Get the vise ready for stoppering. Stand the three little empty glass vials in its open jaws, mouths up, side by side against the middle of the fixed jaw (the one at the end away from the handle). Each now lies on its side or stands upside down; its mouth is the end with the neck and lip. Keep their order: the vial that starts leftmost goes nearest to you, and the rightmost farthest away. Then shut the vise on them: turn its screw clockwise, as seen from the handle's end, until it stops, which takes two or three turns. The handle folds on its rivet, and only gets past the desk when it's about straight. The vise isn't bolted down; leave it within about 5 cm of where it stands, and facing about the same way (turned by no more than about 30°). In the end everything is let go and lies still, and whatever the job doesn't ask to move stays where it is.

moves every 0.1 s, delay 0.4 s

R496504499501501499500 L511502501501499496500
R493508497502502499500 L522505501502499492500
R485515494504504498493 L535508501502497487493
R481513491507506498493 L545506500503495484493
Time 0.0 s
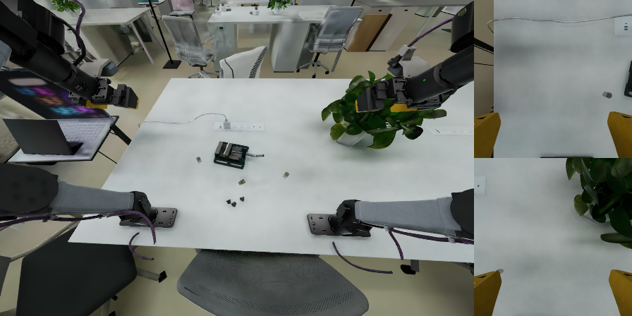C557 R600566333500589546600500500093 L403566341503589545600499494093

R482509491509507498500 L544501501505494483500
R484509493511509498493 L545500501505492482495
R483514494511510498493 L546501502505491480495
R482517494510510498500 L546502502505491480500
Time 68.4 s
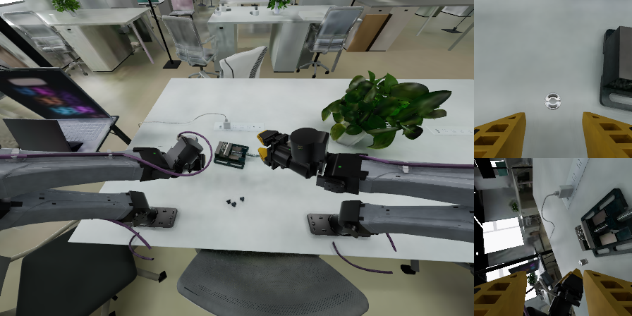C557 R517592325444535575516593468046 L450624330504572570600501493047

L504494504503500497500
L504494504503500497500
L504494504503500497500
L504494504503500497500
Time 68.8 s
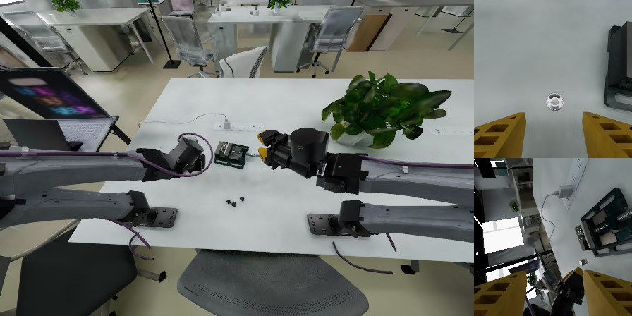C557 R517592325444535575516593468046 L449626330504572569600501493047

L504494504503500497500
L504494504503500497500
L503495503503500498500
L502496502
L501497501
L500497500
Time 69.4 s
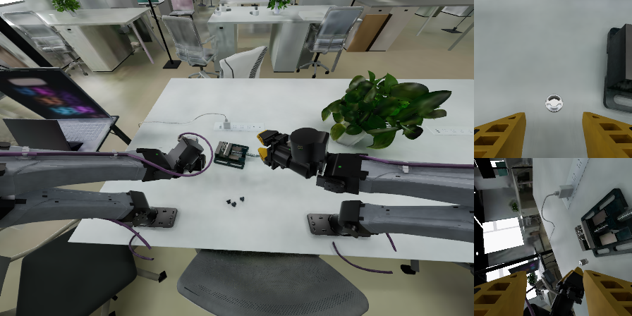C557 R517592325444535575516593468046 L450625331505571570600500493047

L500498500
L500498500
L500498500
L500498500
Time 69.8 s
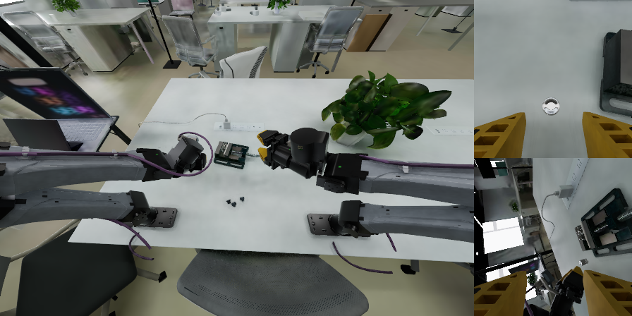C557 R517592325444535575516593468046 L451625331505570571600499493047

L500498500
L500498500
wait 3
L501501500499501498500
L503504499498502497500
L505509501498502497500
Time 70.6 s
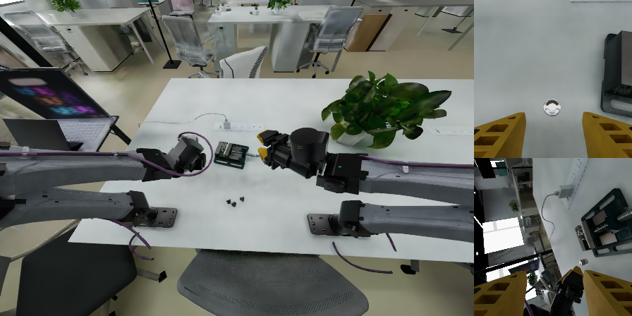C557 R517592325444535575516594468046 L450625331505570571600500494047

L506514502497503497500
L506519504497502498500
L505522505497502498500
L506517504497503498500
L506514504498502497500
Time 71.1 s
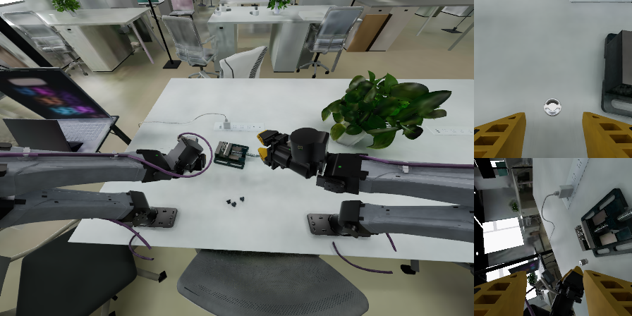C557 R517592325444535575516594468046 L450626332506569572600499493047

L507511504498502497500
L505514503498502498500
L504512502497502498500
L504511502498502498500
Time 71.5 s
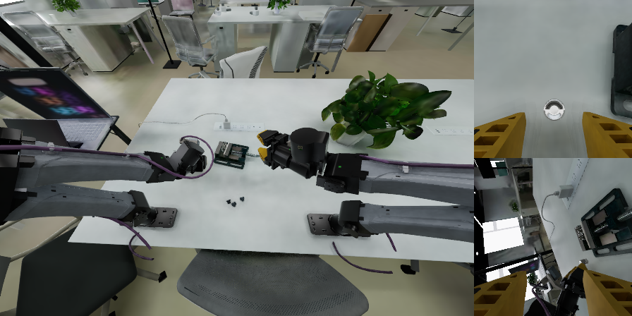C557 R517592325444535575516594468046 L450630333505570571600499494047

L504510502498502498500
L502509502498501500500
L499507502498500501500
L500505501
